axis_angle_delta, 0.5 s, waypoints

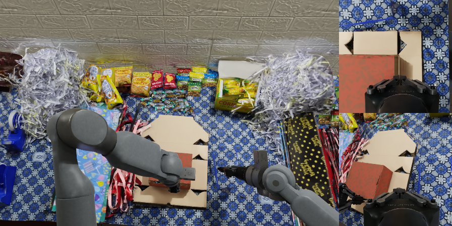R 337 -188 156, 35 47 -81, 14 -88 -45, 0. L 286 -23 79, -2 -14 -99, -99 12 0, 2. Camera 59 -3 1262, 43 1 -90, -2 -100 -2

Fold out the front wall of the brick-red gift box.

right position: -1.3 1.0 -0.3; rotation: -0.31 -0.91 -0.28 0.5
left position: -2.8 0.4 1.5; rotation: 0.20 -0.78 0.59 0.3; gripper: 3.8
